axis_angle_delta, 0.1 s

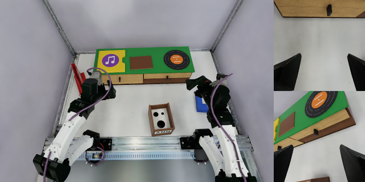R 264 -265 252, 97 10 -23, -6 -80 -59, 92. L 258 218 200, 80 -21 -55, -8 -96 26, 91. Camera -178 35 956, 50 1 -87, -1 -100 -2

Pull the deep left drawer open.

right position: -1.2 -0.8 -1.2; rotation: -0.84 0.25 0.49 12.1
left position: 4.3 -2.1 0.7; rotation: 0.61 -0.63 0.48 12.8
